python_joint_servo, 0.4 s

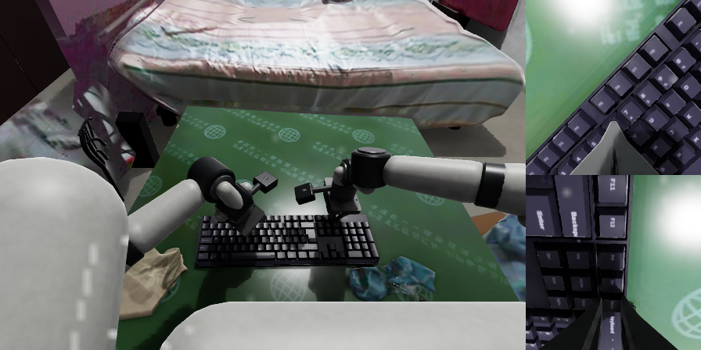R joints -45 43 -69 -106 -15 52 -61, 454 -134 31, -1 0 -100, 100 2 -1, 14. L joints -10 40 -35 -127 39 78 9, 427 82 37, 27 -23 -94, -70 -72 -2, 0. Torso joints 284. Base. Camera 65 58 582, 70 -1 -72, 0 -100 1
right.servo_j([-0.793, 0.744, -1.207, -1.855, -0.269, 0.908, -1.066])
right.gripper.move(0.014)
left.servo_j([-0.182, 0.700, -0.619, -2.224, 0.684, 1.353, 0.150])
left.gripper.move(0.000)
torso.move(0.284)
base.move(0.000, 0.000, 0.000)

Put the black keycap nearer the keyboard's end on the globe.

right.servo_j([-0.809, 0.757, -1.210, -1.884, -0.267, 0.917, -1.068])
right.gripper.move(0.008)
left.servo_j([-0.166, 0.699, -0.622, -2.217, 0.687, 1.362, 0.158])
